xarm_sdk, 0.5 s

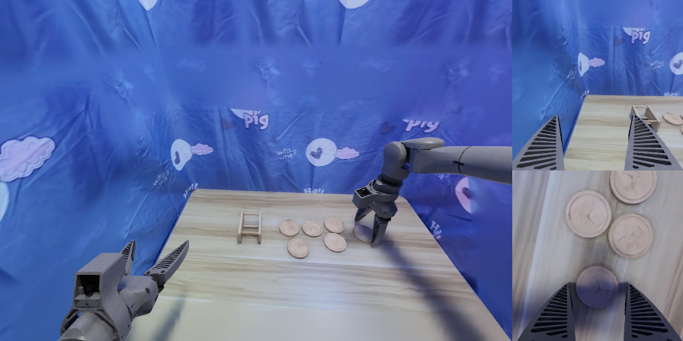R 550 -385 26, 1 0 -100, 98 17 1, 95. L 350 258 226, 94 0 -35, 0 -100 -1, 119. Base. Camera 50 26 660, 81 0 -58, 0 -100 0
right.set_servo_cartesian([549.6, -385.1, 26.2, 179.6, -0.1, 100.0])
right.set_gripper_position(671)
left.set_servo_cartesian([349.5, 258.1, 225.8, -178.8, -69.7, -1.3])
left.set_gripper_position(840)
base.move(0.0, 0.0, 0.0)

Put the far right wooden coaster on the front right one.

right.set_servo_cartesian([546.7, -384.2, 18.8, 180.0, -0.2, 100.1])
right.set_gripper_position(483)
left.set_servo_cartesian([349.6, 258.0, 225.9, -178.7, -69.7, -1.4])
base.move(-0.3, -0.3, 0.0)
